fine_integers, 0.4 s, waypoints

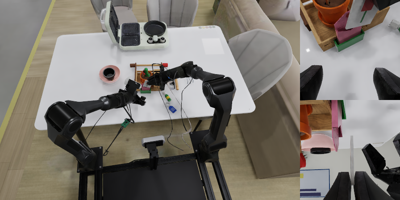R 358 -28 135, 7 88 -47, -99 10 3, 2. L 302 43 84, 55 -35 -76, -57 -82 -3, 62. Camera -188 3 885, 50 -3 -87, -7 -100 -1
35751,-2838,13513,-14615,16473,9099,223,30222,4340,8415,26612,-8390,9913,6176

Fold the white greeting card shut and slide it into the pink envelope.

36324,-1175,14595,-14677,16091,9536,0,30223,4336,8420,26611,-8388,9916,6190
